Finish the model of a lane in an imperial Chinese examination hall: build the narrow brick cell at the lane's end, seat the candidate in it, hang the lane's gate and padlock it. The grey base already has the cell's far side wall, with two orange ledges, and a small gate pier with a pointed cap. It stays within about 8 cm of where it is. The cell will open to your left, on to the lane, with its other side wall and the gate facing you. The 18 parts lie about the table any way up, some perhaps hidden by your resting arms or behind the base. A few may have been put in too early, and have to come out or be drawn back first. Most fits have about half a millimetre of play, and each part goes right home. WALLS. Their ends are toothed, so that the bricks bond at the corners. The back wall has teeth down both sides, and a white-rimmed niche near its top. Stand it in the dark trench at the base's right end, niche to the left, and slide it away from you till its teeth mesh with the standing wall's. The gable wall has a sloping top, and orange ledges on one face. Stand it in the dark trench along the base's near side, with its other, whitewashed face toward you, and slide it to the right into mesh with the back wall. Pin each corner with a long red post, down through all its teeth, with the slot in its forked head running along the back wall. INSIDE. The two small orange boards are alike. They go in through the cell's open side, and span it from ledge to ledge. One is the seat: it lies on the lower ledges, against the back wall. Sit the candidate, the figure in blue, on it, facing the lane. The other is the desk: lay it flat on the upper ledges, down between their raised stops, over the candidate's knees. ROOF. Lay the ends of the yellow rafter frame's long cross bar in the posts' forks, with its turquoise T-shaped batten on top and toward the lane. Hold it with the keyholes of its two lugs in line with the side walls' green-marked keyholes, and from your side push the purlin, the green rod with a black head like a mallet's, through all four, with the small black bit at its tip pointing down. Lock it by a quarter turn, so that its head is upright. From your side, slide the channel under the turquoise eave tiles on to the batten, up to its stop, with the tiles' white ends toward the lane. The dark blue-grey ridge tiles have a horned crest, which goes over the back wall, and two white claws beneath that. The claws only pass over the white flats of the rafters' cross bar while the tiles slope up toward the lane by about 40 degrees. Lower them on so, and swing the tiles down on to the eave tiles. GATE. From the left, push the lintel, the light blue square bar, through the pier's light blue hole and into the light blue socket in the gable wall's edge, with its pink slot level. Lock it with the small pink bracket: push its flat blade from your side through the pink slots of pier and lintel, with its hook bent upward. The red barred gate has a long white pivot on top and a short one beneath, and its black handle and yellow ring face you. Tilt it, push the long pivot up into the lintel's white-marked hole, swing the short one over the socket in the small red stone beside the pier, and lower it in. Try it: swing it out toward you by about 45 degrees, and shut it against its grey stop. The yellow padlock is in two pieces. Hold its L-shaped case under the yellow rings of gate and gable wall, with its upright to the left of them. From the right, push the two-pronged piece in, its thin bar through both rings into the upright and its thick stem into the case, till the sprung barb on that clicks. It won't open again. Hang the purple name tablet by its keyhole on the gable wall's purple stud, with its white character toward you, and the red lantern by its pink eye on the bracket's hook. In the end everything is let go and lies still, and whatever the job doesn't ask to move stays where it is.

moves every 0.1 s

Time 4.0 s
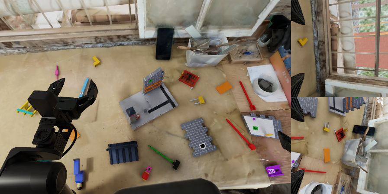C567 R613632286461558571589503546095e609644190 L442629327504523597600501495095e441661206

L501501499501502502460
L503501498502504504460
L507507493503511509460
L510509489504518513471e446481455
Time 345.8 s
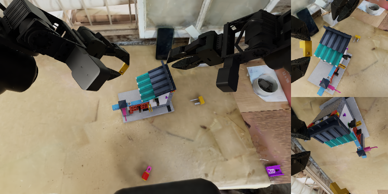C567 R525617330438575523424435507026e623592263 L487604316547585523439550439035e395583251

R549499496512503486500 L521504474476479482490
R539498497509503490500 L519508472476479482490e497516497
R526499498506502493500 L516513470476480482490e494522492
R517499498504502496500 L516514468476480480490
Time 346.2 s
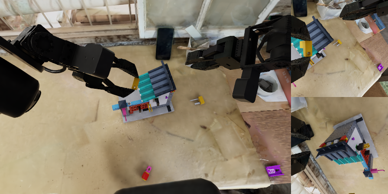C567 R539617330449579534417445503026e629588255 L495608304565575511475535410035e393589249

R508499499 L512516470476480480490
R503499500e501504498 L511516473477481480490
L511517477478481480490
L510517479478481479490
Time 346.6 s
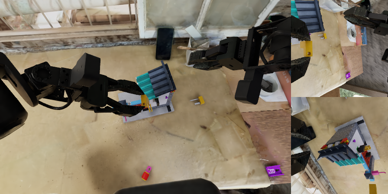C567 R540616329450579535416445503026e630589254 L502613293583555510508506401035e389600239

L510518482477481478490
L510520484475480478490e486525453
L509522487475480477490e488519451
L509523489475481477490
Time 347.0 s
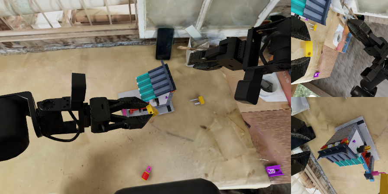C567 R540616329450579535416446503026e630589254 L507618288593528522531468410035e384608222

L508528491474481478490
L509529492473481478490
L507533494472481478490
L506535496472481479490
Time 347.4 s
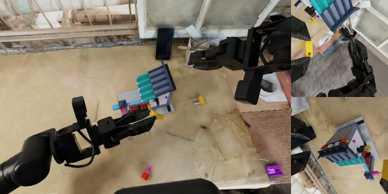C567 R540616329450579535416445502026e630589254 L509627288590509542536430438035e383614208

L503538500471480480490
L501540501472480480490
L496545505472479481490
L493549508471479482490
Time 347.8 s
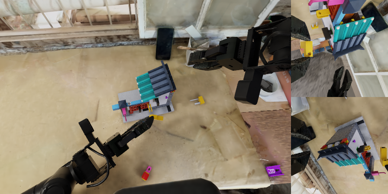C567 R540616329450579535416445503026e630589254 L508643291576505565524405480035e391628197

L490547509474480485490
L489544510477481487490e531532468
L490537509482484490490e529526473
L490530509486486492490
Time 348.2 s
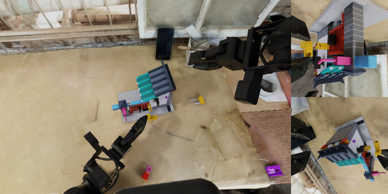C567 R540616329450579535416445503026e630589254 L504658295559515580508401512035e402639187

L493519507491491494490
L496513503494495496490
L498506502497498499490
L500503500
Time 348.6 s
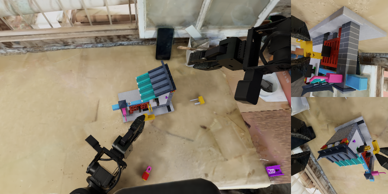C567 R540616329450579535416445503026e630589254 L502663297554518582503402520035e405642184

hold
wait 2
L500499500501500498490
L501499500502499497490
L501501499502499496490
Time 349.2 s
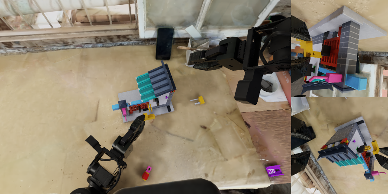C567 R540616329450579535416445503026e630589254 L502662297554515583500402518035e406642184

L502501499502500495490
L502502499501500496490
L501501500501500496490
hold
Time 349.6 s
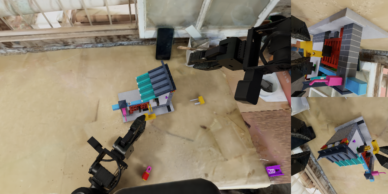C567 R540616329450579535416446503026e630589254 L503662297555511583494402516035e407643184

hold
hold
hold
L499499502
L498500505
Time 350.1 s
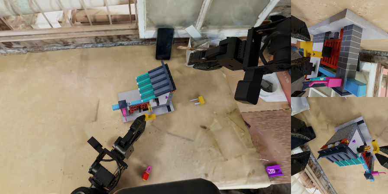C567 R540616329450579535416446503026e630589254 L503663297555510583494402517035e407643184

L498500508500499500490
L497500510
L498499509
L498499508
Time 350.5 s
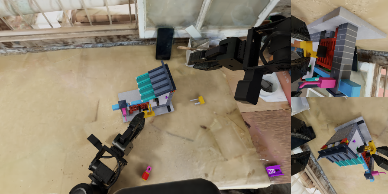C567 R540616329450579535416446503026e630589254 L502663300554511584494402517035e407644185

L499498506
L499498505
L499498503
hold
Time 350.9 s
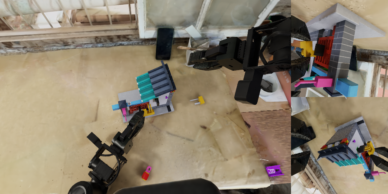C567 R540616329450579535416446503026e630589254 L501662301554511584494402517035e407644186

hold
hold
hold
R504506500499502500526
R507511499498504500526
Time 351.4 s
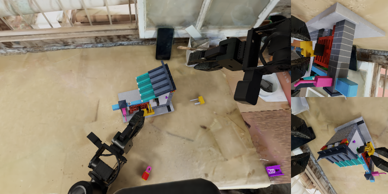C567 R541617329450579536416446504038e631589252 L501662302554510584493402516035e407644186

R516524498494510501520
R523535497492514502508
R534548491484519504500
R540554487477522506500
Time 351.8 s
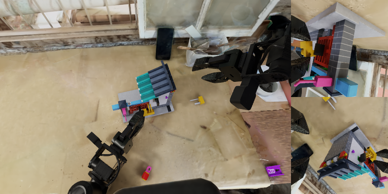C567 R550631328454583532423445531051e634590245 L501662302554510584494402516035e407644186

R539555488471523505500
R533552489468523504500
R526551494467522503500
R522552498467522502500e488525519
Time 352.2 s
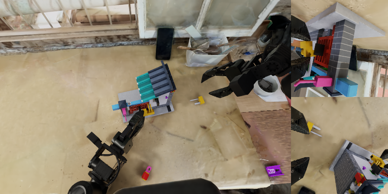C567 R563652324457590507443466575051e634594245 L501662302554510584494402516035e407644186

R520548502471522502500e487526518
R518545501475521503500
R518536500480518502500
R515527500484515502500
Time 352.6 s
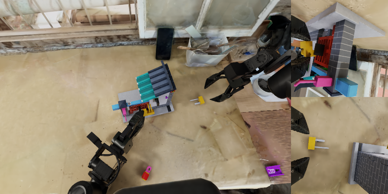C567 R571667324454588490467494594051e630601250 L501662302554510584494402516035e407644186

R509516500490510502500
R505511500494506502500
R502505499497503501500
R502503499
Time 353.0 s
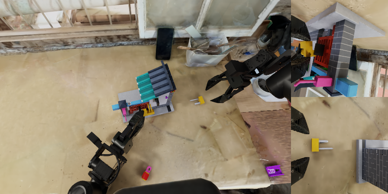C567 R573671325452587487474500597051e629603251 L501662302554510584494402516035e407644186

R500500500
hold
R497505499
R494510498
R492514496
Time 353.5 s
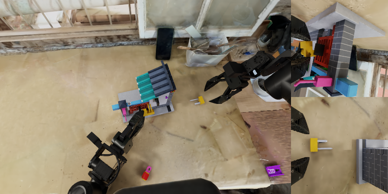C567 R571673324452587487475500597051e629604252 L501662302554510584494402516035e407644186

R491516496
R492515497
R493513497
R495509498
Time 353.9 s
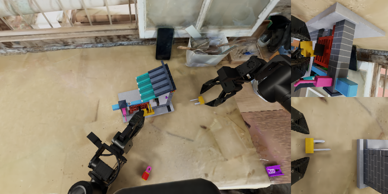C567 R568678323452587487475501597051e628605252 L501662302554510584494402516035e407644186

R496507499
R498504500500500500468
R500502500500500500468
R501501501500501500475
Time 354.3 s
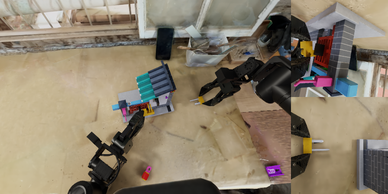C567 R567679323452586486474501597035e628606252 L501662302554510584494402516035e407644186

R501501501500501500486
R501501501500500500486
R501501500500500500486
hold
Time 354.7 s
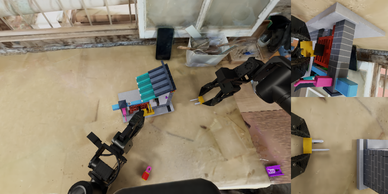C567 R567679323451586487474501597035e628606252 L501662302554510584494402516035e407644186

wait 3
R501495500
R500489500
R499480500503500501490
R497473501506500503490
